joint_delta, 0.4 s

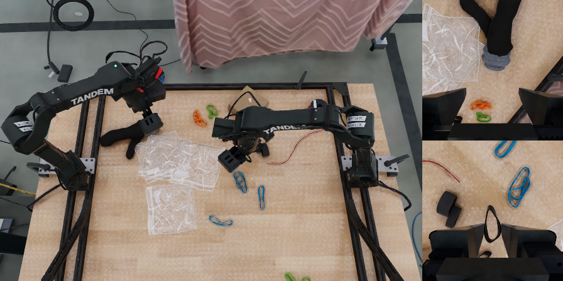R joints -10 116 90 -64 0 39, 69 -85 82, -1 0 -100, -64 77 0, 24. L joints 40 89 70 -62 0 13, 195 224 143, 11 -12 -99, 89 45 4, 79. Camera -276 23 1043, 38 0 -92, -1 -100 0

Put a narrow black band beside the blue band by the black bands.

R674637705435502340476 L500500500500500500501
